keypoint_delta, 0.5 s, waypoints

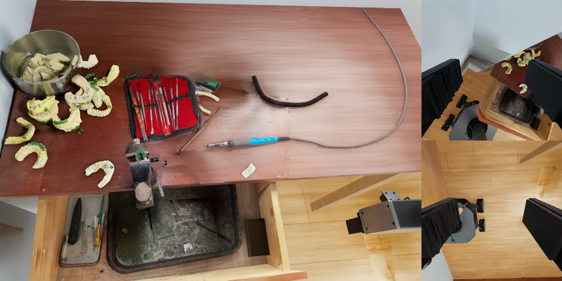R 390 567 80, 0 100 1, 100 0 5, 72. L -486 294 71, -6 83 56, 77 -32 55, 72. Camera 623, 8 90 42, 100 -9 0

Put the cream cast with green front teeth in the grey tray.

L601605583533551413495505478
